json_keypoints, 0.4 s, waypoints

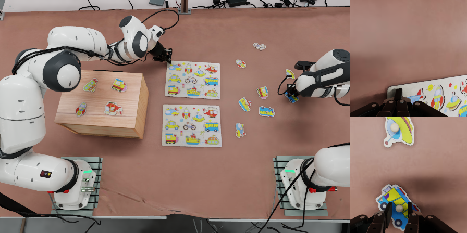R 402 -564 16, 0 0 -100, -13 -99 0, 29. L 615 88 20, -1 -50 -86, -1 -86 50, 0. Camera -52 39 1041, 31 2 -95, 0 -100 -2
{"right": {"points": [401.4, -563.9, 136.3, 405.0, -539.4, 16.4, 398.5, -587.8, 16.2]}, "left": {"points": [615.7, 148.6, 123.3, 614.8, 79.2, 24.9, 614.9, 96.8, 14.6]}}

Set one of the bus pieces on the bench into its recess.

{"right": {"points": [403.9, -563.6, 134.7, 405.1, -553.8, 14.7, 402.5, -573.6, 14.7]}, "left": {"points": [614.8, 147.6, 110.0, 613.6, 79.4, 10.8, 613.8, 96.8, 0.9]}}
